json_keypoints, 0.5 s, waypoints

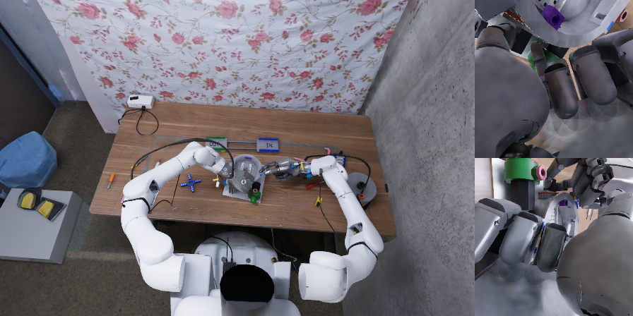R 487 -98 160, -57 81 -15, -54 -22 81, 63, tips -66 -128 230, -64 -204 232, -21 -142 134, -1 -145 130, 17 -145 120. L 454 0 58, 47 -11 -88, -21 -98 1, 24, tips -76 150 215, -75 183 215, -35 150 115, -15 151 116, 7 157 113. Camera -93 26 1264, 51 0 -86, 5 -100 2
{"right": {"points": [555.4, -194.9, 178.7, 509.7, -88.5, 126.7, 465.1, -107.1, 193.8], "thumb": [-66.0, -128.2, 230.0], "index": [-64.1, -204.3, 232.1], "middle": [-20.6, -141.8, 133.6], "ring": [-0.9, -144.9, 130.1], "little": [17.3, -145.5, 119.5]}, "left": {"points": [398.3, 12.4, 163.0, 450.0, -21.7, 57.9, 459.0, 21.1, 57.5], "thumb": [-75.5, 150.0, 215.0], "index": [-74.6, 183.1, 215.2], "middle": [-35.4, 149.6, 114.9], "ring": [-15.4, 151.2, 115.5], "little": [7.4, 157.2, 113.1]}}

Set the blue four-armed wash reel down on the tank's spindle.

{"right": {"points": [555.4, -194.9, 178.8, 510.4, -88.3, 125.8, 464.4, -107.4, 194.8], "thumb": [-65.9, -128.5, 230.1], "index": [-63.9, -203.6, 232.2]}, "left": {"points": [378.6, 41.8, 196.6, 432.8, 5.6, 90.3, 434.0, 73.1, 89.4], "thumb": [-80.6, 140.5, 216.7], "index": [-79.6, 195.6, 216.8]}}
